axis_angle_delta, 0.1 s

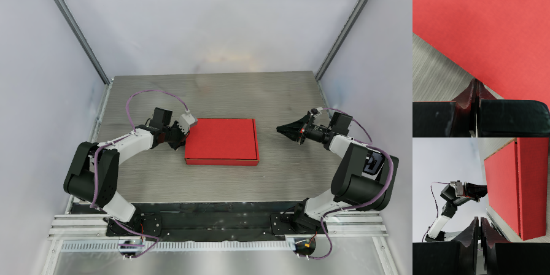R 328 -264 150, 57 79 -21, -14 -16 -98, 1. L 332 129 45, 36 -56 -75, -82 -57 3, 0. Camera -112 24 853, 50 1 -87, -1 -100 -2

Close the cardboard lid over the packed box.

right position: 0.0 0.0 0.0; rotation: 0.06 -0.84 0.54 0.1; gripper: 0.1
left position: 1.0 -1.6 1.2; rotation: -0.58 -0.81 0.00 2.4
